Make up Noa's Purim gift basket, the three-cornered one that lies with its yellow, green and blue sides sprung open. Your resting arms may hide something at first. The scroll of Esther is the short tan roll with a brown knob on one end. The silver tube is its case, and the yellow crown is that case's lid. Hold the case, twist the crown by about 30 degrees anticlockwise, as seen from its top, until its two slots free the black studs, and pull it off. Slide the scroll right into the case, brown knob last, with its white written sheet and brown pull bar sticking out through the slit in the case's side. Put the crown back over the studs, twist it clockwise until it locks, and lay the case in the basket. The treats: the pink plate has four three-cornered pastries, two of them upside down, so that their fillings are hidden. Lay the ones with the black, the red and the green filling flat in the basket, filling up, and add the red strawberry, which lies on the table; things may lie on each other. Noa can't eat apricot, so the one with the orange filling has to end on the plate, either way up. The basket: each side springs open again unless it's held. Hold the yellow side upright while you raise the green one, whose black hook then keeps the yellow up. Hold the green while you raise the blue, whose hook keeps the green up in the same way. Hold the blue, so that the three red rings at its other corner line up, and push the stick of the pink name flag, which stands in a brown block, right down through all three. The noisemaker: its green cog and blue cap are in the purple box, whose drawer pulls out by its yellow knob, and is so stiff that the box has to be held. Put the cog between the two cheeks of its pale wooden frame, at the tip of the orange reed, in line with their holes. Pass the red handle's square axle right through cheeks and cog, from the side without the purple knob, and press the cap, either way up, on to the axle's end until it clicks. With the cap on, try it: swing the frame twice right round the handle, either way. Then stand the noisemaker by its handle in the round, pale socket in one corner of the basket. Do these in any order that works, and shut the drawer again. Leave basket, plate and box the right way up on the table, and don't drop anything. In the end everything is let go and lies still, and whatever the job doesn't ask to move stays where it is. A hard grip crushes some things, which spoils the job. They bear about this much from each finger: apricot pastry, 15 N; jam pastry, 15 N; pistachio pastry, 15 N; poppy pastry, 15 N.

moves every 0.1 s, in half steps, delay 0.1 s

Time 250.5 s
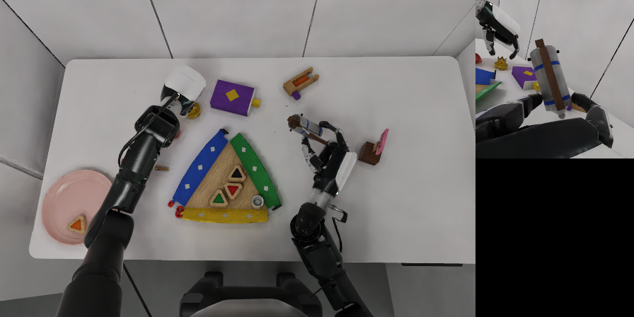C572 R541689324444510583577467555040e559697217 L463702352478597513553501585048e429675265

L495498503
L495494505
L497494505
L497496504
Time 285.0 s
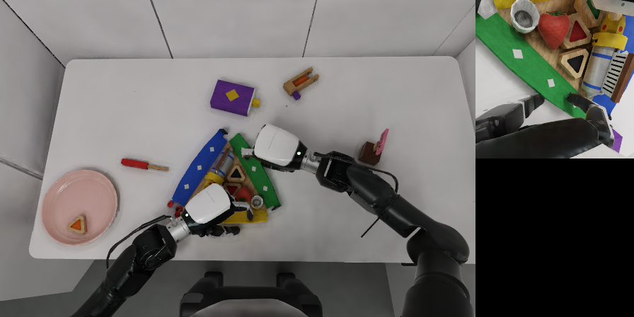C572 R507708313467594508410466527031e592671256 L498707273557579480569466564031e411691213

hold
hold
hold
hold
hold
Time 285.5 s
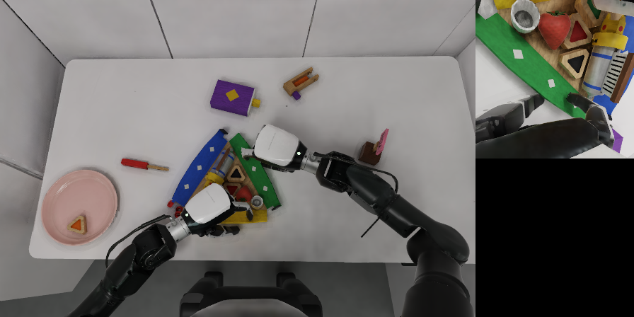C572 R507708313467594508410466527031e592671256 L498708273557580480569466563031e410691214

L495494513
L490490527500496502500
L495482536
L500476537502498500500
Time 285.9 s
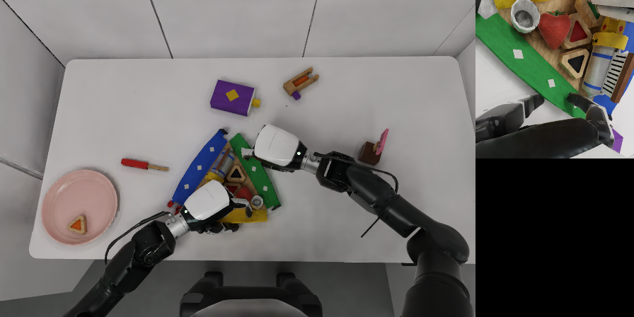C572 R507708313467594508410466527031e592671256 L497707276557580480569467565031e410691217

L504478531e494492538
L503484525e493492531
L501492516500502500500
L501496515
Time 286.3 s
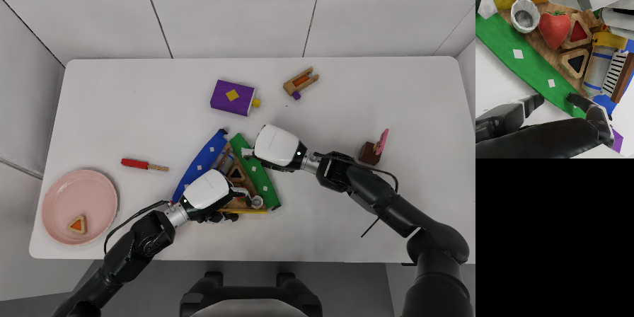C572 R507708313467594508410466527031e592671256 L497703281557580481568466565031e409690222

L501496515
L500496508
hold
hold
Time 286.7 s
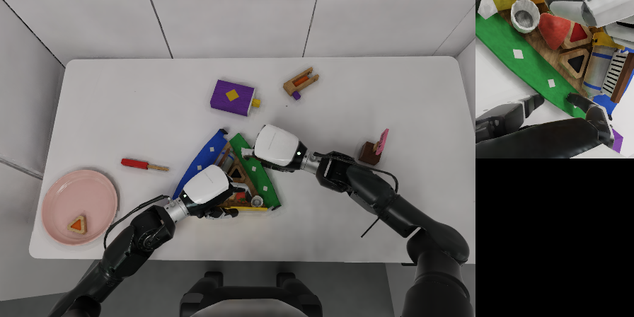C572 R507708313467594508410466527031e592671256 L497703283557580481568466565031e409689224

hold
R488492491500500502500
R477486483
R479486483500498502500
R477484483e508478520
